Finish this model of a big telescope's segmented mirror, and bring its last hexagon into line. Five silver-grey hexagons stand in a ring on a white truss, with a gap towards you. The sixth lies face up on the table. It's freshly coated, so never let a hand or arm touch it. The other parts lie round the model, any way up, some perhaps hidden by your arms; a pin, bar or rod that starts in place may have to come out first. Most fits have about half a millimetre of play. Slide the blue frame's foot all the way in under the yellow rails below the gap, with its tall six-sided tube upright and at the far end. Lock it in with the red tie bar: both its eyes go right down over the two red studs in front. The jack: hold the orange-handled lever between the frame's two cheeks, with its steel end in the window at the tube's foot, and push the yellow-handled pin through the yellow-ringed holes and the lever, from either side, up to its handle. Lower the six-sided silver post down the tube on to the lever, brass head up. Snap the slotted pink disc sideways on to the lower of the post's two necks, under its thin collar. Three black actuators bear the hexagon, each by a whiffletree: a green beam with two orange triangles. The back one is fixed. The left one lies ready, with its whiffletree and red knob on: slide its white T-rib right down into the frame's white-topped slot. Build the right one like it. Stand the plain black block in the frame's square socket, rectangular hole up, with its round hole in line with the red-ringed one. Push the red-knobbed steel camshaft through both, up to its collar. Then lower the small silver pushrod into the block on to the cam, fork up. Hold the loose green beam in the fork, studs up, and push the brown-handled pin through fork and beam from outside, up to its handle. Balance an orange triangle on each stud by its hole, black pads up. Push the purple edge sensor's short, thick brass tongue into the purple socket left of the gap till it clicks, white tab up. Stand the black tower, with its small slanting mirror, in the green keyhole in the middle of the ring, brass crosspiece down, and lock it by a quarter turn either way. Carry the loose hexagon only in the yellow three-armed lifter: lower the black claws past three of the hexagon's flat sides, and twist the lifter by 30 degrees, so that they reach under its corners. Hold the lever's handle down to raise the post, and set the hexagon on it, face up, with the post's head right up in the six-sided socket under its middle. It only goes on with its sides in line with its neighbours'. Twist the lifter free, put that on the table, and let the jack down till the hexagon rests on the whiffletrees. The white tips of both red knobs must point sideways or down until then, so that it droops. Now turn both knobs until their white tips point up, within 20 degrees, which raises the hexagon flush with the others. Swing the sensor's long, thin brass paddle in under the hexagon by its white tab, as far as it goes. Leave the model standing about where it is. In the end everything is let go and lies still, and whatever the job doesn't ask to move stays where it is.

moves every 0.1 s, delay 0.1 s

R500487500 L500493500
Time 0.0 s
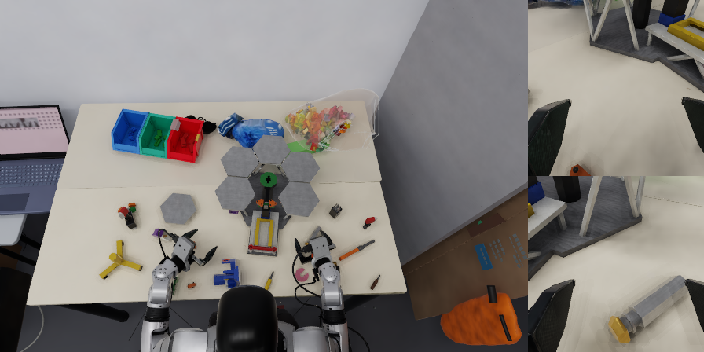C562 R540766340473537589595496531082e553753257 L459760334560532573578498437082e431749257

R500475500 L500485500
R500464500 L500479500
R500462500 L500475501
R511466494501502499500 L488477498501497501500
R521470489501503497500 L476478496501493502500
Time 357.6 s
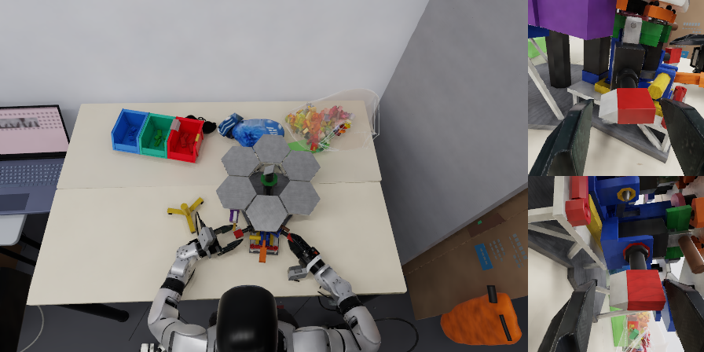C562 R524757335435504576507401511049e569737263 L485756338590498543542489410048e435747275

R499498501 L501498501
R499498501 L501498501
L501498501
L501498501
hold
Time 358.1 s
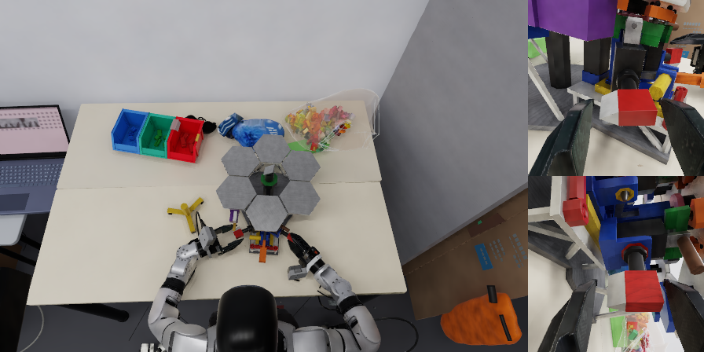C562 R524757335435503576507401511049e568737263 L485756338590499543542489410048e435747276

hold
hold
hold
R500499500501500500460 L500500500499500500460
R500500500501500500460 L500500500499500500460
R500500500501500500466 L500500500500500500466
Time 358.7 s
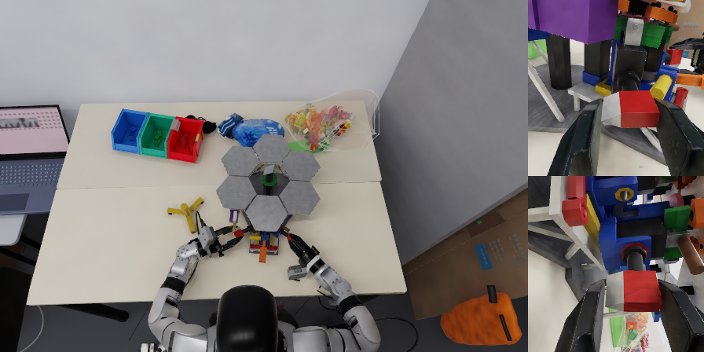C562 R524757335435503576507401510035e568737263 L485756339590499543542489410034e435746276

R500500500500500500467 L500500500500500500466
R500500500500500501467 L500500500500500500466
R500500500500500501467
R500500500493500505490 L500500501504499502490
R499500500487500510490 L501499501508499504490
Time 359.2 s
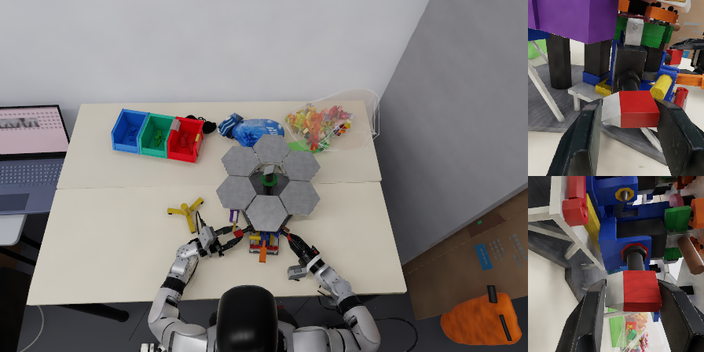C562 R524757335435503576508401511035e568737263 L485756339590499543542489410035e435746276

R499500500482500513490 L501499501512499505490
R498499500480499514490 L500499501513499505490
R499499500480499514490 L500499501513499505490
R499499500480500515490 L500499501513499505490
R499499500480500515490 L500499501513499505490
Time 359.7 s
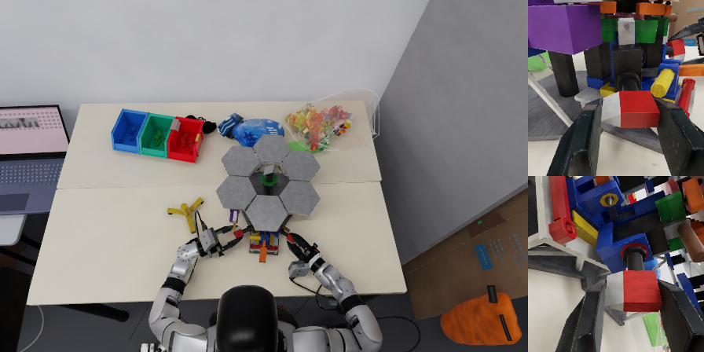C562 R524757335434511574525410536035e569736264 L485756339590499543543507410035e435747276

R499499500480500515490 L500499501513499505490
R499499500480500514490 L501499501512499505490
R499499500480500514490 L501499501512499505490
R499500500480500514490 L501499501513500505490
R499500500481500515490 L501499501513500505490
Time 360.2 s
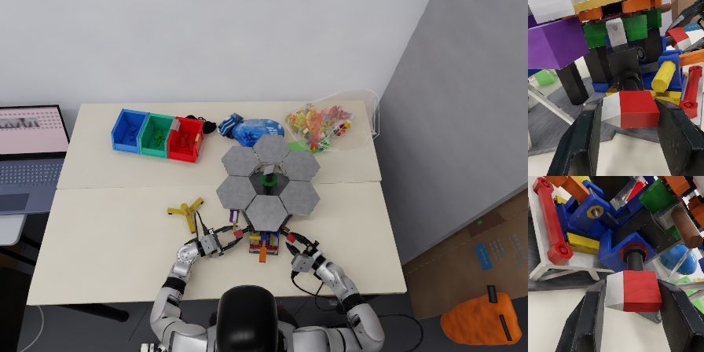C562 R524757334430519569541431560035e570734264 L485755339590499543542527413035e436747276

R499500500480500515490 L501498500513499505490
R499499500480500515490 L501499500512499505490
R499499500480500515490 L501499500512499505490
R499500500480500515490 L501499500512500505490
R499500500480500514490 L501499500513500505490
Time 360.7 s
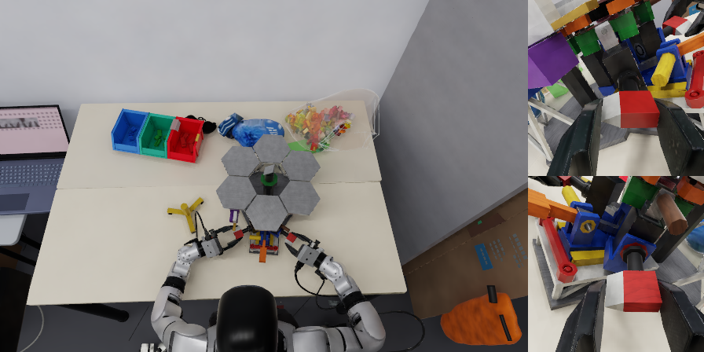C562 R523757334426523563553461576035e570733265 L485755339590499543539546420035e436747277

R499499500480499514490 L501499501513500505490
R500499500479500514490 L501499500513500504490
R500500500479500515490 L501499500512500504490
R499500500480500515490 L501499500512499504490
R500499500480500515490 L501499500512499505490
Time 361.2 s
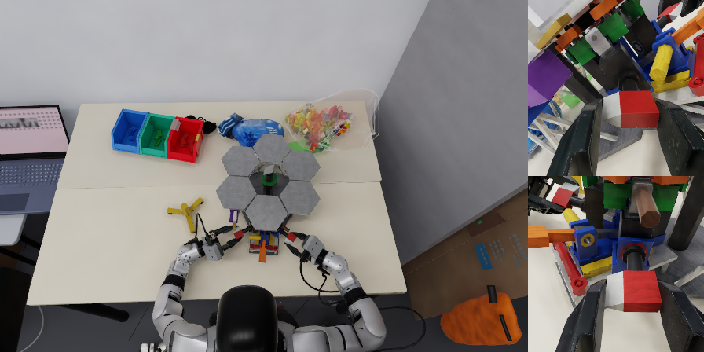C562 R523756334421525555556496582034e571732267 L485755339590499543534563430035e437747278

R500500500479500515490 L501499500512500505490
R500499500479500515490 L501499500512500505490
R500500500480500515490 L501499500512500505490
R500499500480500515490 L501499500512500505490
R500499501480500515490 L501499500512500505490
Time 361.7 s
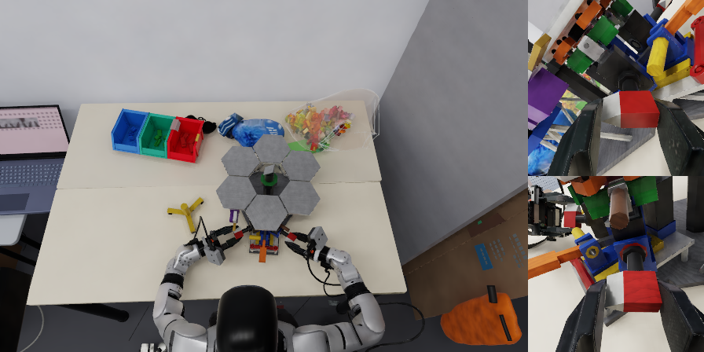C562 R523756334415524548553532579034e570731270 L485755339590500543527578443035e437746279

R500499501479500515490 L501499500512500505490
R500499501480501515490 L501499500512499504490
R500499500480501515490 L501499499512500504490
R500499500480500515490 L501499500512500504490
R500500501479500514490 L501499500512500505490
